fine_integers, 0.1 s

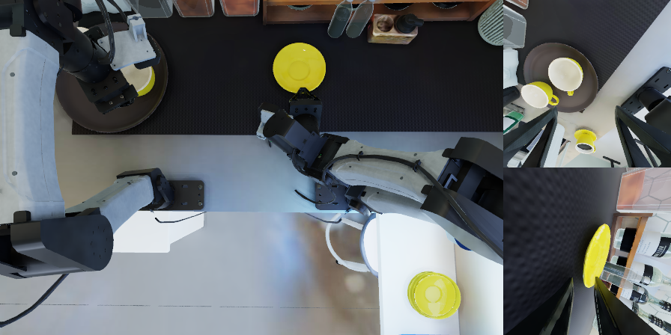R 225 -101 320, 83 -3 -55, 55 3 83, 30. L 208 261 474, 10 6 -99, -87 -49 -12, 80. Camera -4 -5 997, 10 3 -99, 0 -100 -3
22469,-10108,31955,16005,16217,8271,3013,20837,26112,47440,-26219,15321,-790,8038

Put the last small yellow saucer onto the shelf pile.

23210,-9587,31673,16091,16349,8633,3054,20832,26091,47444,-26225,15337,-809,8011
